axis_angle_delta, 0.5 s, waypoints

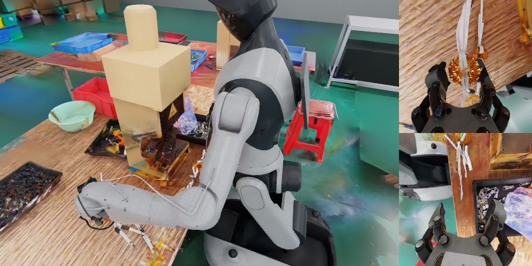R 195 -223 146, 5 52 -85, 100 -8 1, 99. L 398 461 142, 31 -31 -90, -51 -85 12, 71. Camera -109 819 951, 28 -73 -63, -93 -37 1

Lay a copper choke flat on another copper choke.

right position: 0.0 0.0 0.0; rotation: -0.91 0.23 0.35 0.1; gripper: 9.9
left position: -1.1 -4.2 -0.7; rotation: 0.60 0.79 0.16 0.1; gripper: 3.0
